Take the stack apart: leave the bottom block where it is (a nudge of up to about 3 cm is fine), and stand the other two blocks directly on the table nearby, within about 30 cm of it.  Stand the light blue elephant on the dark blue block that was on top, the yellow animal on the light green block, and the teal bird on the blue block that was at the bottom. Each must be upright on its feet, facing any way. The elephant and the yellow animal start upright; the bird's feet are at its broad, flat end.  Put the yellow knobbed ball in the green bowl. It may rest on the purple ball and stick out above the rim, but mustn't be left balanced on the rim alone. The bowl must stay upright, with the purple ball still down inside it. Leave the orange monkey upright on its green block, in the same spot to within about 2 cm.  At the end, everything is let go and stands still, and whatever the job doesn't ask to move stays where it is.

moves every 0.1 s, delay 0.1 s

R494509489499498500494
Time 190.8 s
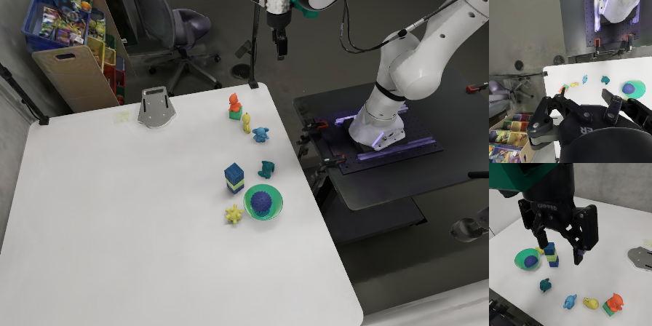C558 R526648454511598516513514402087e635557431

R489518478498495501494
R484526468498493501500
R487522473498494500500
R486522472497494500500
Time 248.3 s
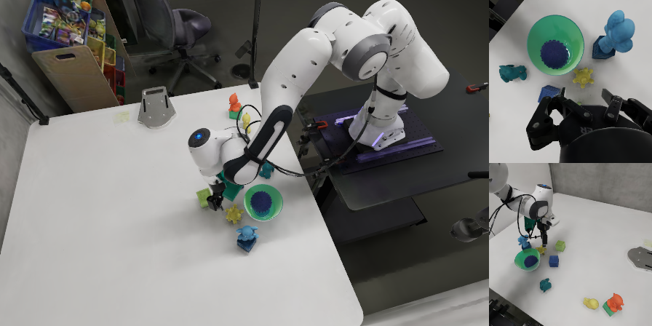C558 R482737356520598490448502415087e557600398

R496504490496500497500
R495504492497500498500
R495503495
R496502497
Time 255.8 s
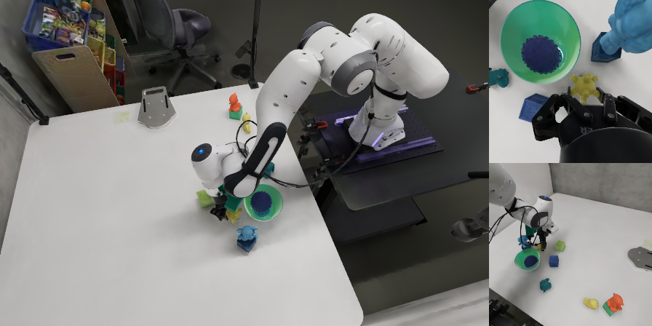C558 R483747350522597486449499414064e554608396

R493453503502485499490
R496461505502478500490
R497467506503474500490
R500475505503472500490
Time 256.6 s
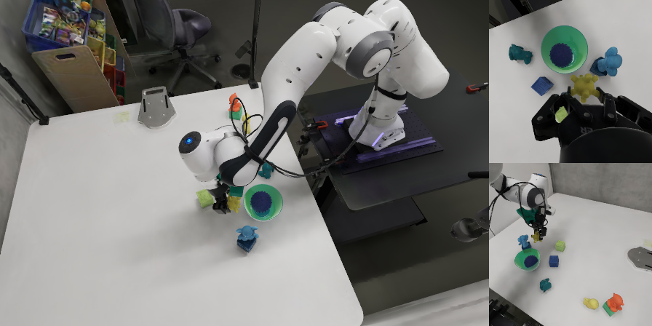C558 R485727349527596496492498400064e559598397

R529495504503471501490
R536498504503470501490
R541500504503470502490
R540502503502470503490
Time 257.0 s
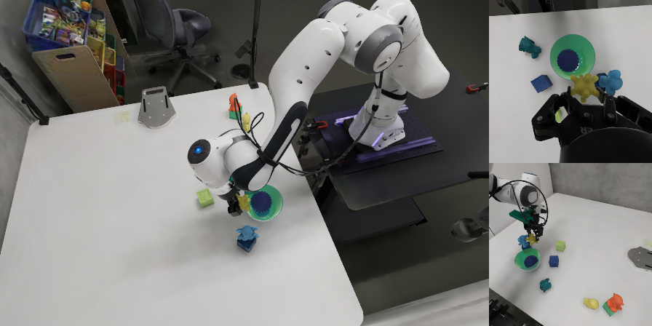C558 R496726348528596504521498402064e562594396

R538504503501471503490
R534504503501472503490
R527503504501475504490
R521502504501479504490
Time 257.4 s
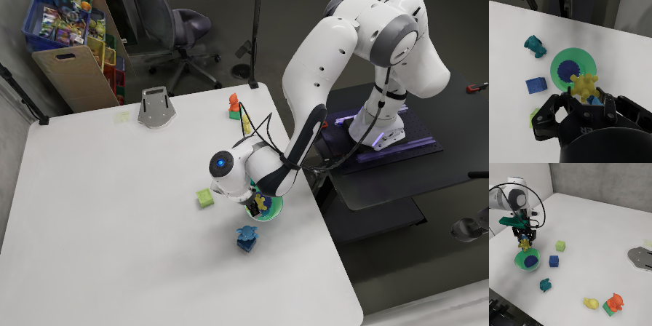C558 R509729348526596513549498413064e566589395

R511500504500485504490
R507499503500488504490
R504499502500489504490
R503500501500489504490
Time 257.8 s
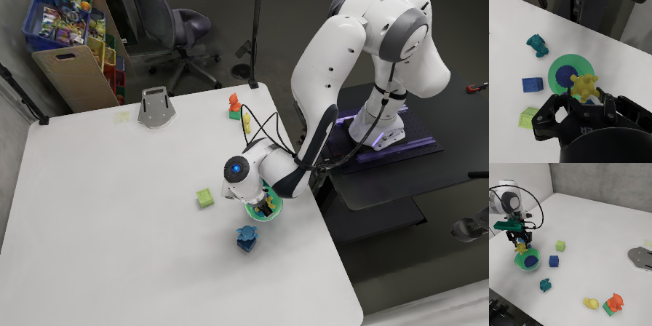C558 R514729348525596515558498419064e568587395

R503500500500490504490
R503500499500490504490
R503500499500491504490
R502500499500491504490
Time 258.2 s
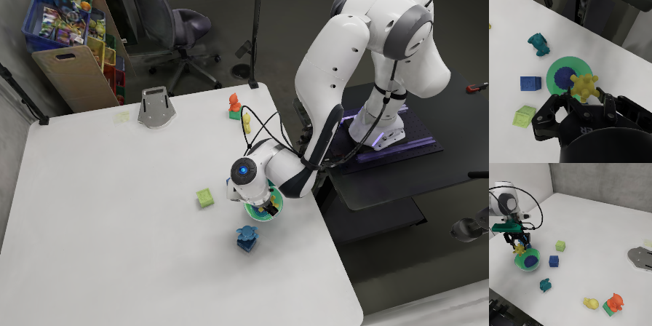C558 R517729348523596516564497424064e569586395

R499500499500493504490
R496499499501495504490
R494498499501496504490
R492498499500497504490
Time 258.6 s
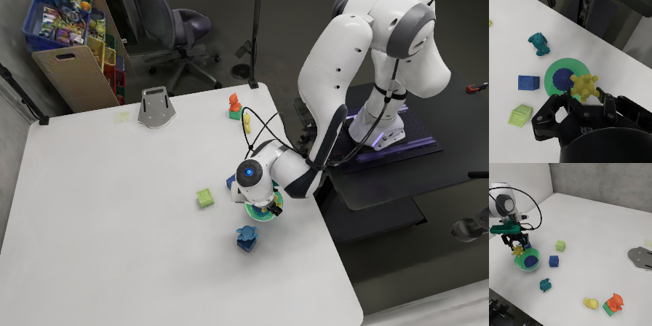C558 R519730348522596517567498426064e570585394

R492498499500497504490
R492499500500498504490
R494499500500498503490
R496499500
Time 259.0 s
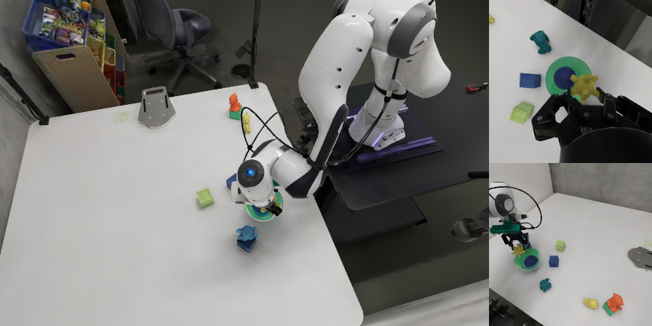C558 R517729348520596518569499428064e570585394

R498500500
hold
hold
hold
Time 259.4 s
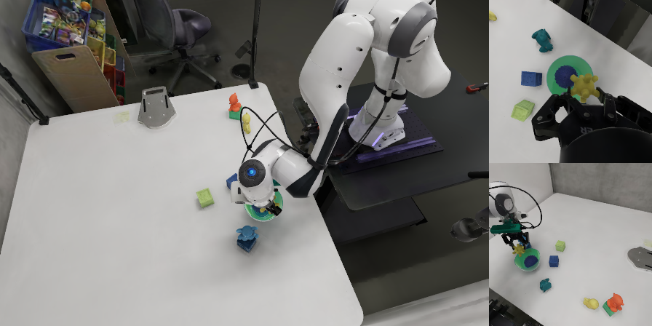C558 R517729348519597518570500428064e570585394

R499508500
R498516499
R498516499
R498520499
R498522499
R497522499
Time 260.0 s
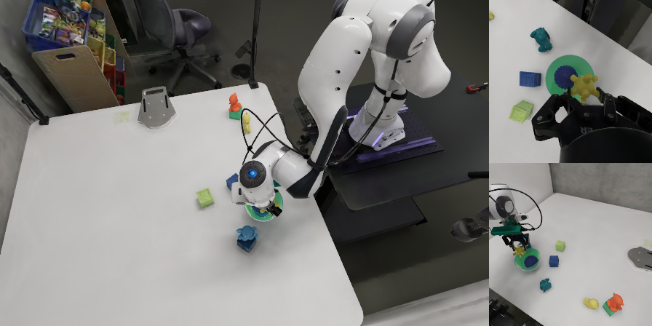C558 R517732348518597518570500428064e569586394

R497521498
R496520498
R495518497
R495518496
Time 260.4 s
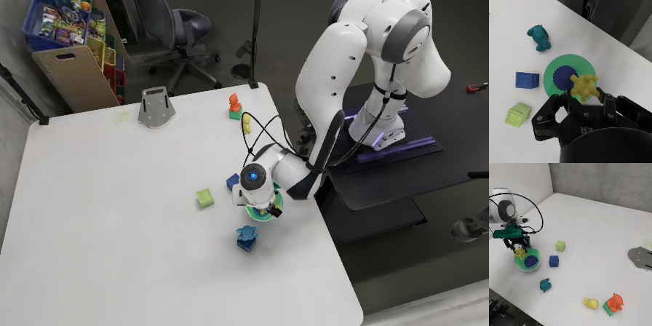C558 R518736349519597517570499428064e568588393

R494517496
R494516496
R494513495
R493511495
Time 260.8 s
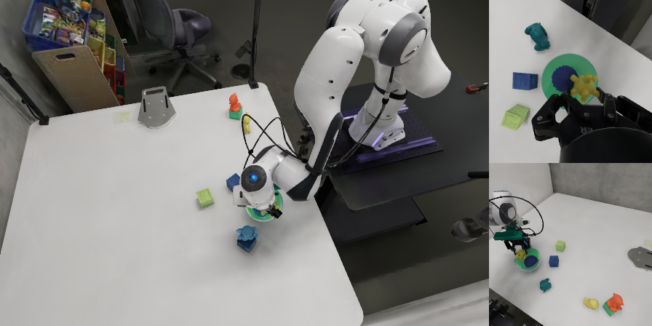C558 R518739349519597517570499428064e567589393

R493509495
R492508495
R492508495
R493508495
R494508496
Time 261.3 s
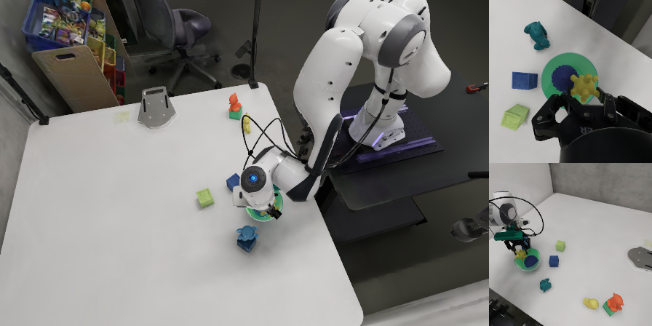C558 R517739348518597517570500428064e567590392

R497506498
R498503499
hold
R500498501
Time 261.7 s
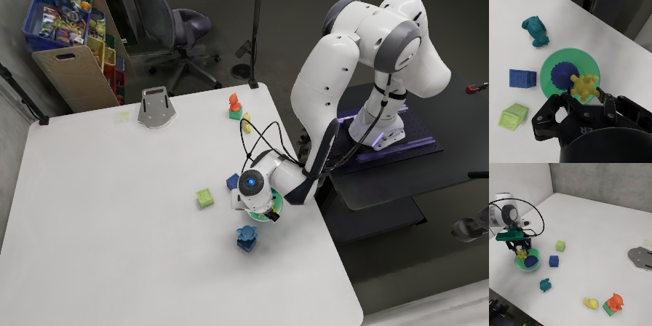C558 R516742347518597517569500428064e566592391

R501497502
R502497502
R502498502
R502498502
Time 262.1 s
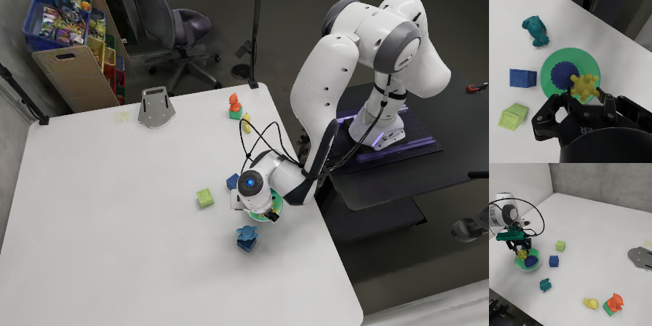C558 R516741348519597518569500428064e566592391

R501498501
R501498501
R501498501
R501498501
R501498501
R501498501
R501498501
R501498501
R501498501
hold
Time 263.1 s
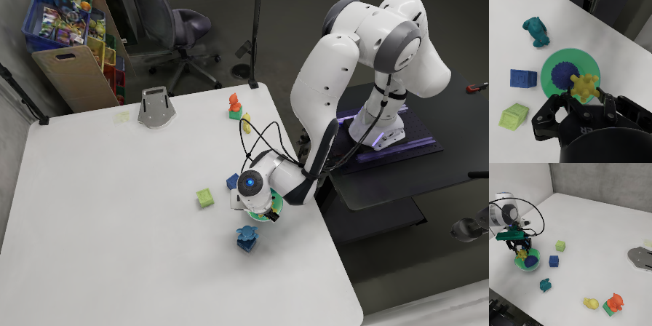C558 R516741348519597518569500428064e566592391

hold
R502500501500500500521
R502500501500500500521
R502500501500500500521
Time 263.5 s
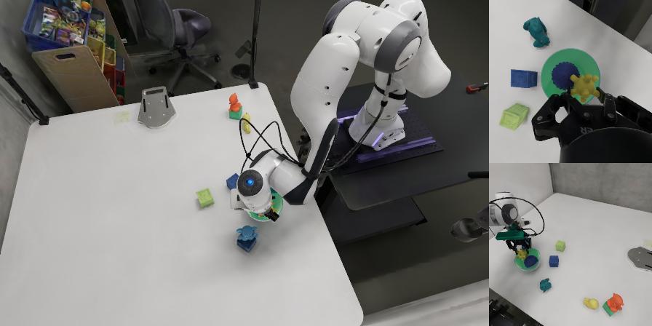C558 R516741348519597518569500428069e566592391

R501500500500500500516
R500500500500500500508
hold
hold
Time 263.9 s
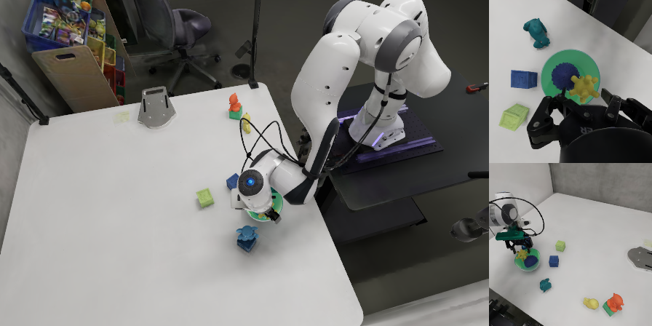C558 R516741348519597518569500428085e566591392

R497483497
R494465494
R491449498
R489440502500499499500
R491455517499496499500
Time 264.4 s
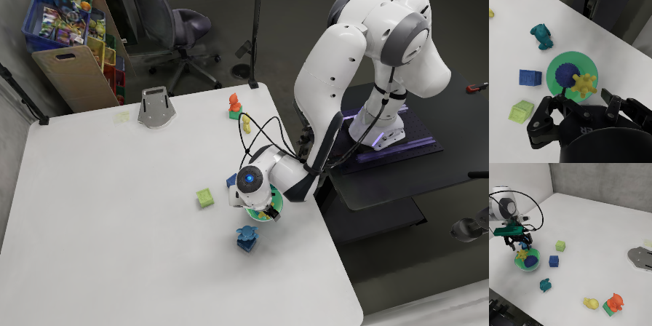C558 R514730348518596520569502428085e569587394

R493474531499492498500
R496491543498489497500
R497503550499488497500
R496507550499488498500
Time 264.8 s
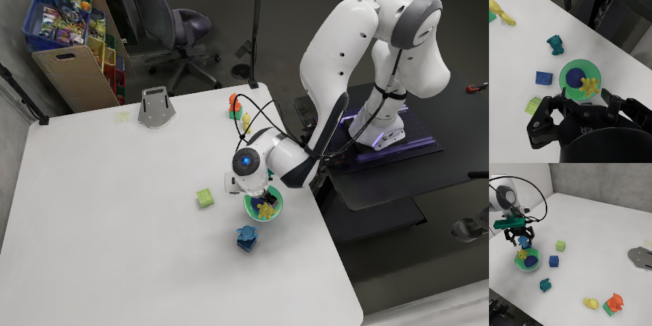C558 R512722359518596522575502433085e572581399

R495508547498488499500
R496505531498491500500
R495504530498491501500
R494504532498490501500
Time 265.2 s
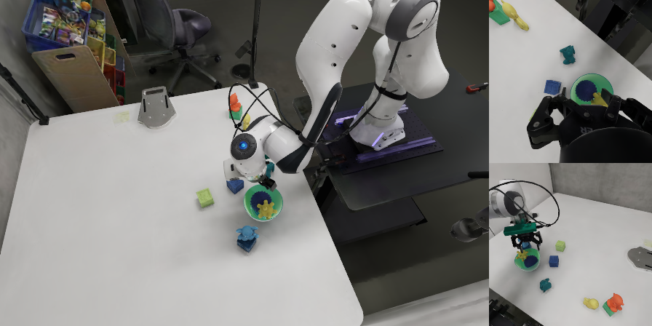C558 R511724372517595524580501440085e572579403

R493505539497488501500
R494504530497491500500
R494504532497491500500
R493504534498490500500
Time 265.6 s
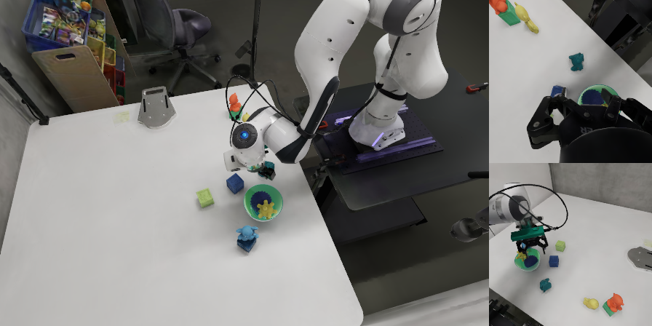C558 R510726383516595526584501446085e572578407

R492505539498489501500
R493504529497491501500
R493504531497491501500
R493504533497490500500
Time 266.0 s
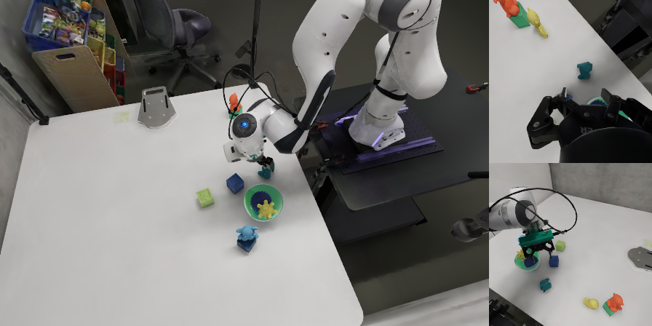C558 R508727395514595527588501453085e572577410

R492505539498488500500
R493504529498491501500
R493505531498491501500
R492505533498490501500
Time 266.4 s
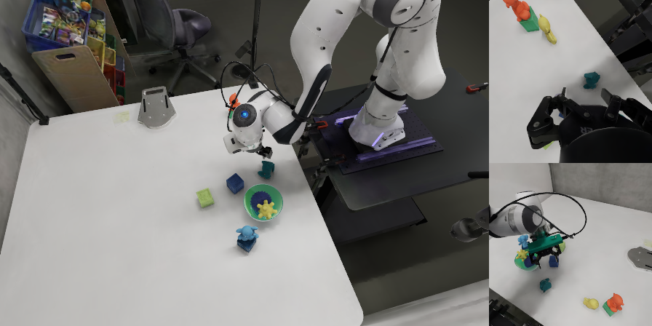C558 R507728407512595529592501461085e572576414

R491505539498488501500
R492504529497491501500
R492504531497491500500
R492504534498490500500
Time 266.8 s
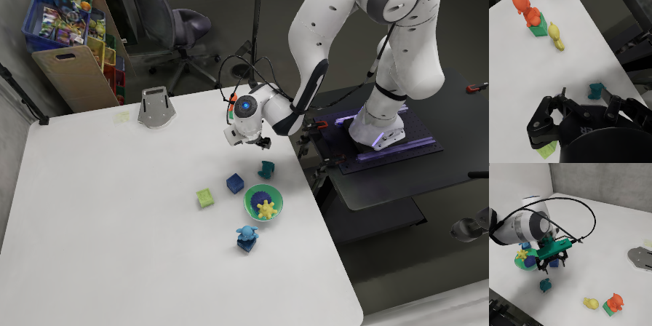C558 R506729417510595530594500467085e571576417

R490505539498488501500
R492504529498491501500
R492505531498491501500
R491506533498490501500
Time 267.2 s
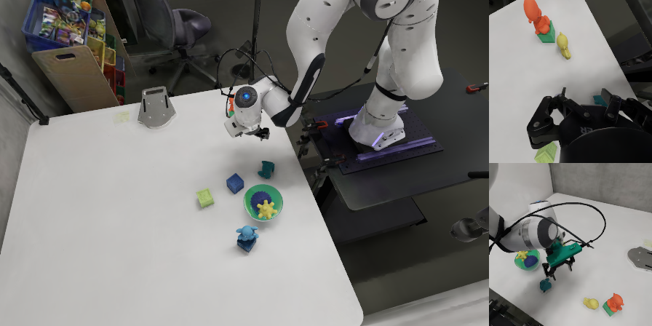C558 R505730428508595531597500474085e571576421

R490507539498488501500
R491507530498491500500
R491508532498491500500
R489510533498490500500
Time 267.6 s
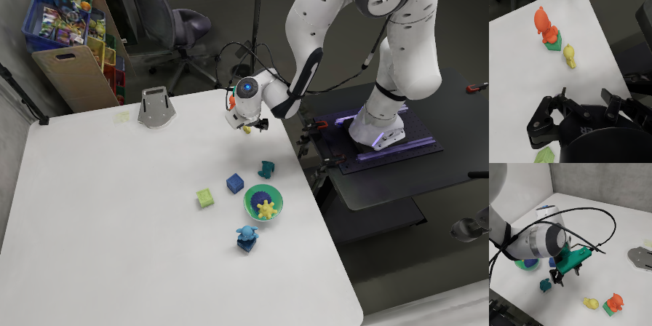C558 R504730440506595532598500482085e570576424

R488511536498489501500
R490512530498491501500
R490512527498491500500
R490512522498492500500
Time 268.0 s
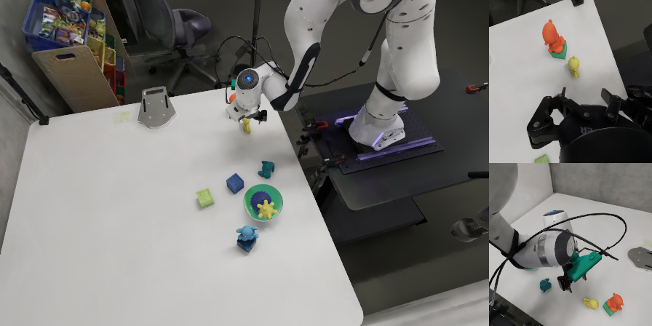C558 R503731450504595532599500489085e570577428

R489511519498492500500
R488511517498493501500
R488510516498494501500
R487510514498494501500
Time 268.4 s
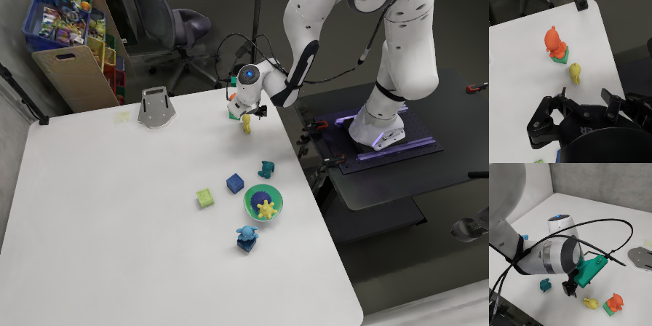C558 R504732456503595532600499494085e569577431

R487510512498495501500
R486510511499495501500
R486510511499495501500
R486510511499495501500
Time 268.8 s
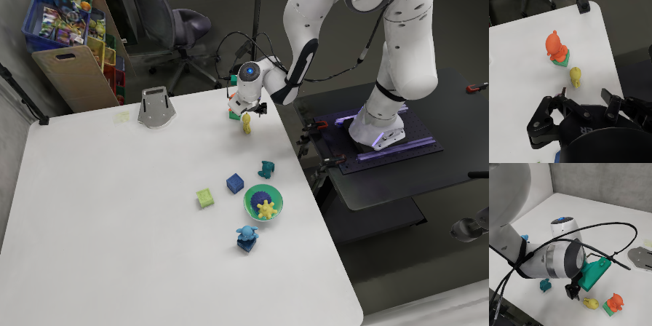C558 R503732458503595532600499496085e569578432

R486510508499495501500
R486509506499496501500
R486509504498497502500
R487509503498497502500
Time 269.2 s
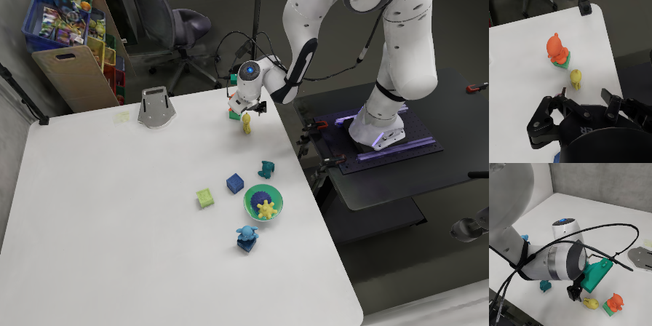C558 R503732460502595532600498497085e568578432

R487509503498497501500
R488509503499497501500
R489508502
R492506501
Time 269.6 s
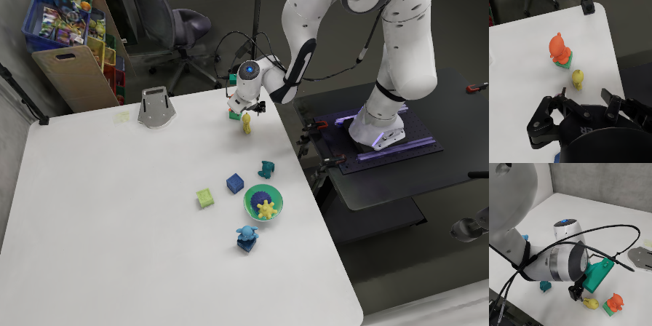C558 R501734461501595531600499499085e567579433

R495504500
hold
hold
R501497499
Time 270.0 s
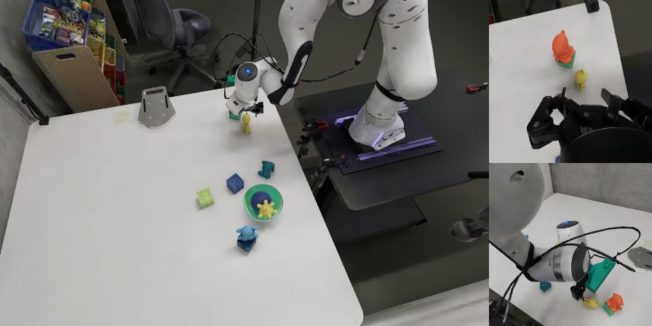C558 R500735461500595531600500500085e566581433

R502497499
R502497499
R502497499
R502497499
R502497499
R502497499
R502497499
R502498499
R503498499
R503499500
R504499500
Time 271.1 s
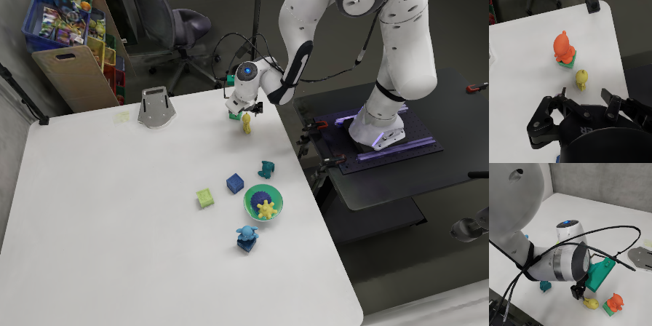C558 R499735461500595531600500500085e566580433

R503500500
R502500500
hold
hold
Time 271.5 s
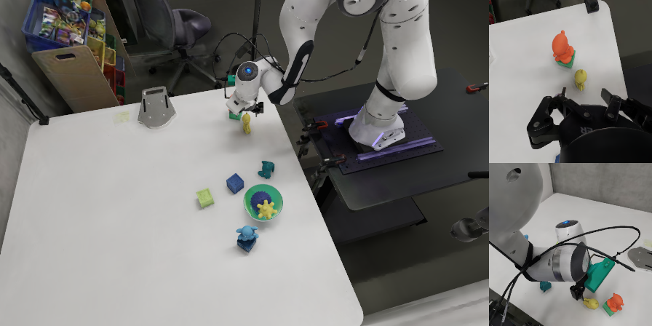C558 R500735460500595531600500500085e566580433

hold
R502511510500496500479
R504522519500492500479
R504527523500491500481
R502534521499493500490
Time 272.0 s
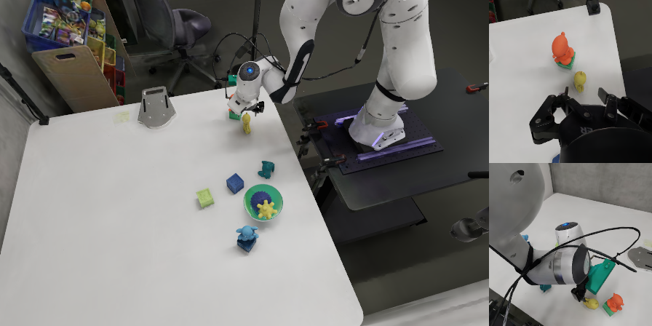C558 R502736464499595532600499505064e565581434

R498536516499496500500
R494534511
R489531509
R488527508
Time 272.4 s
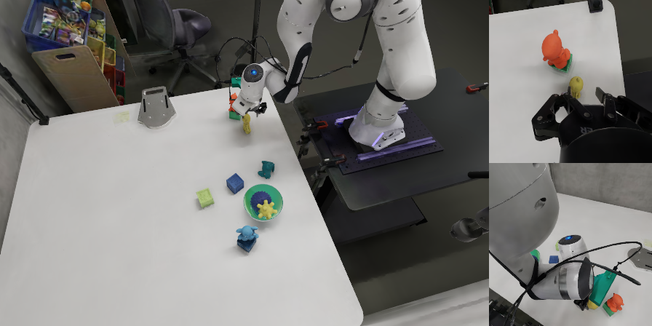C558 R504744468499595531600498508063e561586436

R487524508
R488521508
R489520507
R489519507
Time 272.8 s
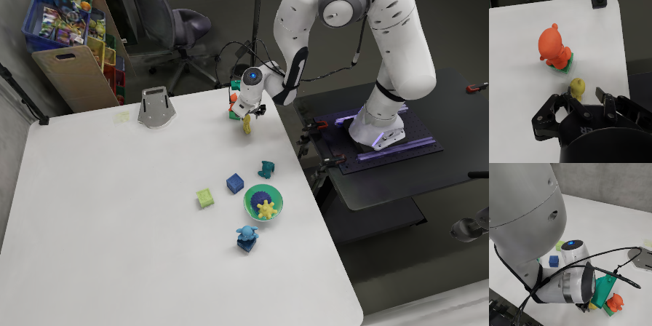C558 R504748469499595530600498508063e559589436

R490519507
R490517506
R490515505
R490512504
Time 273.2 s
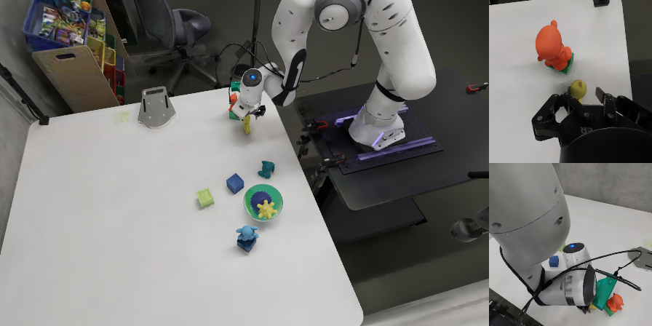C558 R504750470499595530600498509063e558591437

R490511503
R490510503
R491510503
R492509502
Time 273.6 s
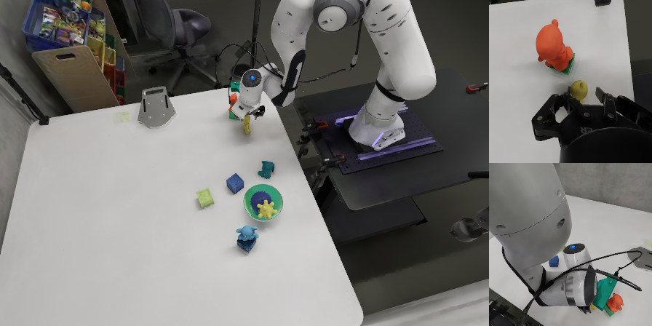C558 R502751470499595530600499509063e557592437

R495507501
R497504500
hold
hold
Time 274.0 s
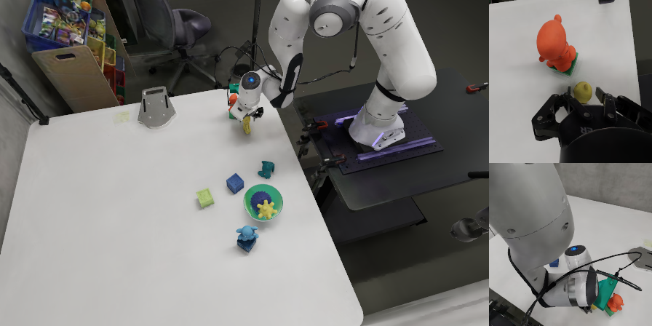C558 R501753470498595531600499509063e555595436

R500497500
R501497500
R502497500
R502497500
R502497500
R502498499
R502498499
R502498499
R502498499
R502498499
R502498499
R502498499
R502499499
R502499500
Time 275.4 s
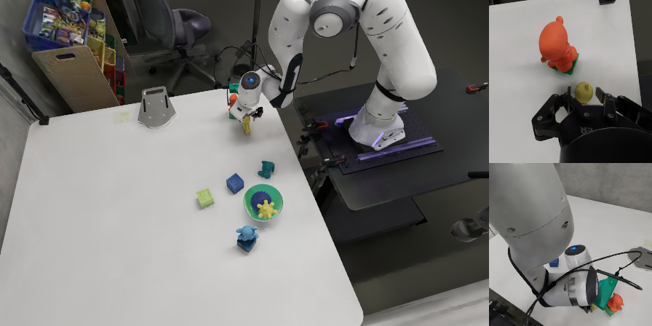C558 R501753471498595531600500509063e555595436

hold
hold
R500500500500500500460
R500500500500500500460
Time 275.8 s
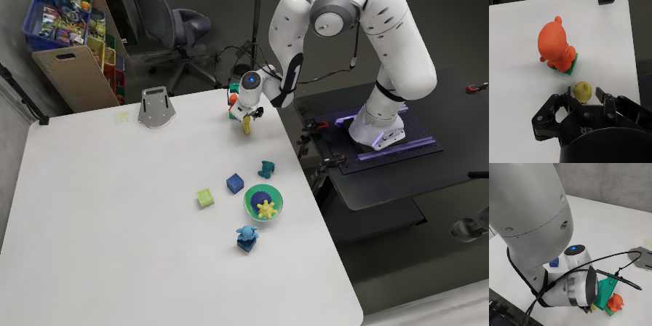C558 R501753470498595531600500509062e555594436

R500500500500500500460
R500500500500500500460
R500500500500500500460
R500501500500500500466
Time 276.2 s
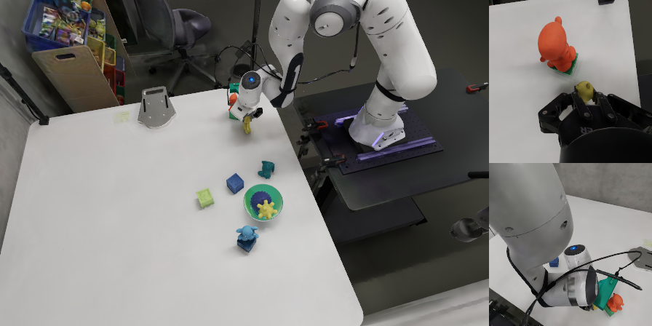C558 R501752470498595531600500509033e555594436

R500501500500500500466
R500501500500500500466
hold
R497486495
R495471490
R490467477500501500490
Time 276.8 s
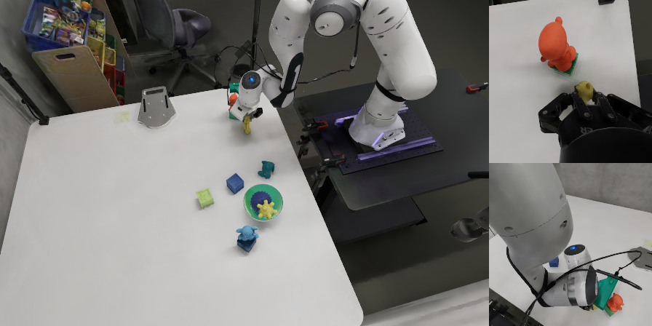C558 R500751469497595531600500509033e557592436

R488467467
R487472460500503498490
R492482467500503498490
R491488466500504498490
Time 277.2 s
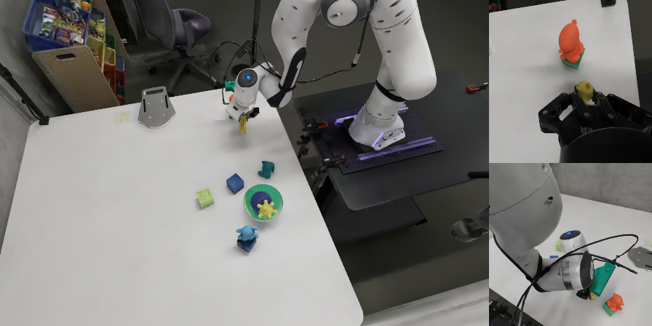C558 R495742460496595531600501508033e560587434

R490492464500504498490
R486493459501505498490
R486494466501504498490
R483493465501504499490
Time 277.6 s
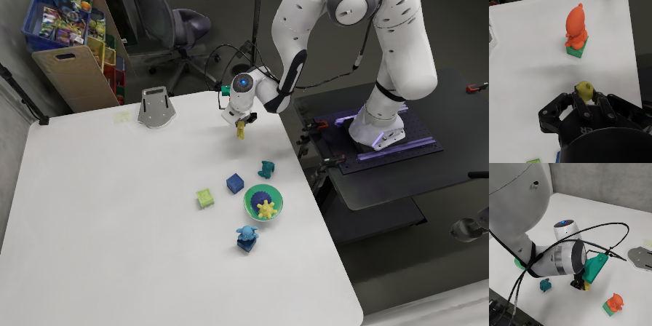C558 R492740449498595530600500506033e561585430

R481493464501504499490
R479492460501505499490
R483494467501504499490
R482494464501504498490
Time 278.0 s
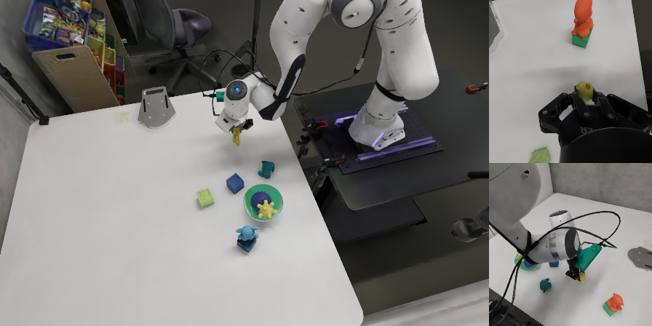C558 R487737438498595531600501505033e561585426

R482495462501505498490
R479495458500505498490
R482497465500504499490
R481499463500504499490
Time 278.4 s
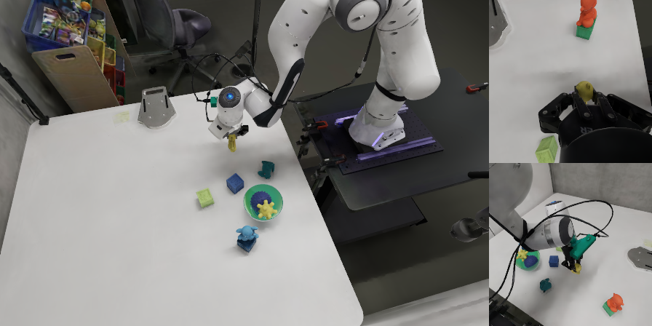C558 R482733427498595531600501502033e561586422

R481501461500505498490
R479501456500505498490
R481503462500504498490
R480504460500504498490
